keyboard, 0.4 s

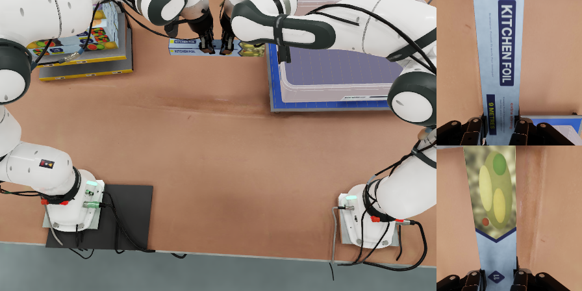R 18 862 646, -23 97 1, -4 0 -100, 33. L -19 859 648, 25 97 0, 3 0 100, 33. Camera 1142, 0 94 33, 100 0 0

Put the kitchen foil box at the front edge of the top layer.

R> a1 r1 s1 z45 L> d1 f1 x33
